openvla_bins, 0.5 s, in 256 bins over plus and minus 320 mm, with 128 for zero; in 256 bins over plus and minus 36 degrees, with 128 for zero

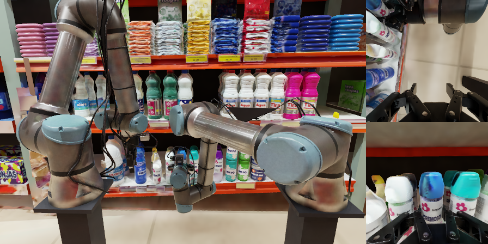R -7 251 1236, 5 -1 100, 100 0 -5, 48. L -241 224 1023, 4 97 24, 9 24 -97, 76. Camera 866, -2 -97 -25

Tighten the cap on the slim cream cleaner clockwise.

128 128 128 128 128 128 36 128 128 128 128 128 128 217
